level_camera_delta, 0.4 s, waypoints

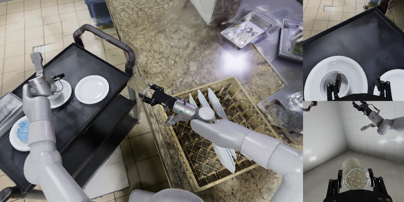R -23 677 423, -87 4 49, -50 -15 -86, 52. L -527 857 623, -24 68 69, 92 -6 38, 69. Camera 1041, 0 87 49, 100 0 0

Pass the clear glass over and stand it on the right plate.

R500500500500500500459 L680506499516543449501
